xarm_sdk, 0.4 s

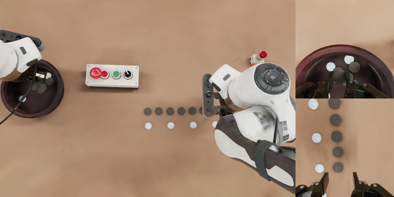R 403 -368 63, 1 1 -100, 100 1 1, 50. L 483 251 75, 7 2 -100, -19 -98 -3, 27. Camera 267 -113 892, 18 -2 -98, 2 -100 2
right.set_servo_cartesian([403.0, -368.2, 63.2, 179.4, -0.4, 90.8])
right.set_gripper_position(485)
left.set_servo_cartesian([483.4, 251.2, 74.7, -178.1, -3.7, -11.4])
left.set_gripper_position(261)

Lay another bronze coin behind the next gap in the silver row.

right.set_servo_cartesian([392.7, -351.5, 135.6, 178.4, -19.8, 90.3])
right.set_gripper_position(488)
left.set_servo_cartesian([468.8, 234.0, 147.1, -191.6, -1.6, -2.7])
left.set_gripper_position(0)
